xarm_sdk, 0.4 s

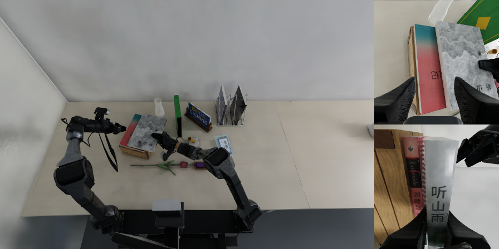R 400 132 119, 46 89 -3, 3 2 100, 18. L 416 303 187, 40 -52 -76, -40 -84 37, 55. Camera -100 -24 1043, 53 -2 -85, -2 -100 1
right.set_servo_cartesian([400.3, 132.4, 119.4, 91.7, -0.8, 152.5])
right.set_gripper_position(157)
left.set_servo_cartesian([415.7, 303.2, 187.3, 154.2, -32.7, -10.7])
left.set_gripper_position(469)

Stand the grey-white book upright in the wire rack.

right.set_servo_cartesian([399.7, 133.2, 145.1, 88.4, 0.1, 153.0])
right.set_gripper_position(0)
left.set_servo_cartesian([415.6, 303.1, 187.1, 154.2, -32.6, -10.6])
left.set_gripper_position(478)
